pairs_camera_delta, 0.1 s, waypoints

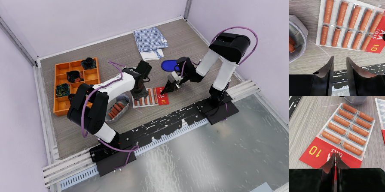R 103 -18 991, -83 56 -1, -54 -81 24, 0. L -20 7 922, 2 16 99, 92 -40 5, 23. Camera 873, 0 -51 -86

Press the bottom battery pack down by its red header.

R: position x=-6 y=+1 z=+6 rotation rx=+1.3 ry=-1.3 rz=+1.4 | L: position x=+74 y=-17 z=+28 rotation rx=-0.2 ry=+7.7 rz=+10.6 grip=-1
